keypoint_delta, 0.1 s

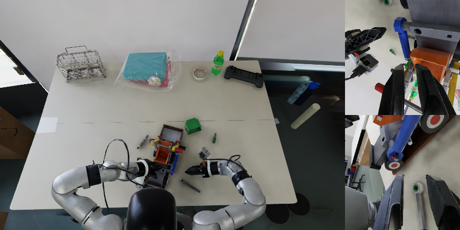R 75 941 241, -90 44 2, 39 77 51, 26. L -46 873 243, 64 70 31, -74 44 52, 14. Camera 995, 1 88 48, 100 -1 0

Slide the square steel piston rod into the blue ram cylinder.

R481472463535574505551546533 L500500500503498498497502502
